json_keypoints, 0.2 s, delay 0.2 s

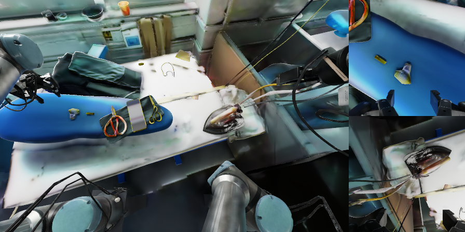R 373 -372 402, 45 0 -89, 0 100 0, 87. L 424 518 266, -1 0 -100, -49 87 0, 61. Camera 73 -1 751, 47 0 -88, -1 -100 -1
{"right": {"points": [318.9, -371.8, 509.4, 373.5, -425.3, 402.5, 373.2, -317.9, 402.5]}, "left": {"points": [424.6, 517.9, 386.2, 403.8, 553.1, 266.4, 443.4, 483.0, 266.0]}}

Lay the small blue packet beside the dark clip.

{"right": {"points": [318.9, -371.8, 509.5, 373.5, -425.4, 402.5, 373.2, -317.9, 402.5]}, "left": {"points": [424.2, 521.1, 393.3, 403.8, 556.5, 273.5, 443.5, 486.2, 273.2]}}
